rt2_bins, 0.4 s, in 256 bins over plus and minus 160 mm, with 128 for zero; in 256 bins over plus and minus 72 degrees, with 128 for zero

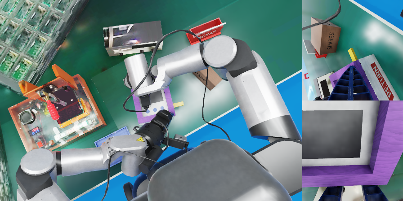R 420 -79 66, 17 -5 -98, 28 96 0, 30. L 228 -112 116, 21 -66 -72, -49 56 -66, 0. Camera 179 2 1071, 14 -8 -99, -49 -87 0

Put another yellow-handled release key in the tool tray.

0 128 128 121 128 128 128 204 128 128 128 128 128 128 254
